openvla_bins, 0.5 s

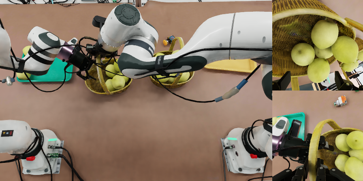R -175 -157 765, -43 14 89, 90 10 42, 20. L -190 -96 899, 75 44 50, 57 -81 -14, 88. Camera 938, -1 -35 -94

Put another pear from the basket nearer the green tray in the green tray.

128 128 128 128 128 128 0 146 135 123 128 137 125 254
